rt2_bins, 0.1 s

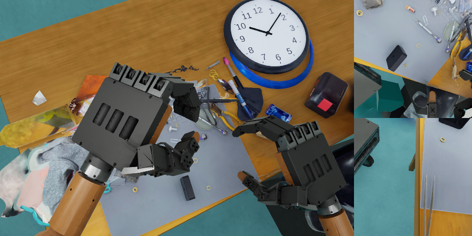R 536 -86 106, 7 60 -79, -96 27 12, 83, tips -95 -66 155, -126 -152 153, -102 -172 151, -37 -91 43, -19 -109 35. L 589 58 252, -12 -71 -69, 99 -4 -13, 33, tips -95 79 144, -91 109 148, -68 128 146, -37 90 43, -18 109 35. Camera 444 150 760, 29 -12 -95, -10 -99 10

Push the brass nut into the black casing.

0 124 140 124 111 128 132 115 128 128 128 128 128 128 128 128 128 128 128 128 128 128 128 128 128 128 128 128 128 200 128 128 128 128 128 128 128 128 128 128 128 128 128 128 128
